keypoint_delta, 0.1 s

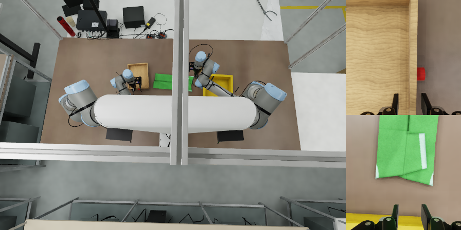R 214 1461 693, 0 100 0, 3 0 100, 33. L -368 1615 630, 0 100 0, 8 0 -100, 34. Camera 1655, 0 98 21, 100 0 0

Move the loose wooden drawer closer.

R500500500500500495500500504 L500505500500500496499500505
